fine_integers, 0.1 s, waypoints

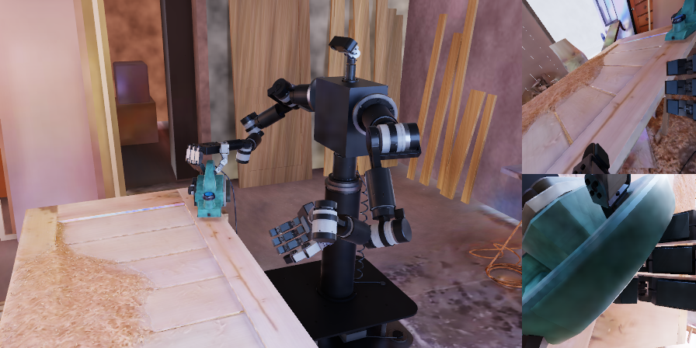R 498 -233 967, 5 21 -98, -97 23 0, 0, tips -107 -73 124, -83 -78 115, -55 -88 106, -34 -107 99. L 414 450 935, 92 2 -38, 1 -100 -3, 114, tips -112 42 144, -161 174 130, -136 196 130, -109 215 122. Camera 934 1682 1689, -32 -88 -34, -94 34 0
49834,-23263,96729,-18427,23225,1987,0,-10723,-7322,12437,-8285,-7824,11509,-5470,-8800,10608,-3388,-10691,9894,41433,45001,93461,-25843,111,-17310,11400,-11168,4151,14411,-16084,17441,13006,-13564,19639,12959,-10901,21519,12164

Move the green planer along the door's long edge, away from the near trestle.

49920,-22581,98327,-18363,23127,2240,0,-10821,-7374,12375,-8203,-7703,11366,-5596,-8970,10664,-3390,-10695,9898,41426,45008,93468,-25839,123,-17311,11400,-11171,4139,14416,-16062,17417,13019,-13535,19605,12976,-10874,21486,12181
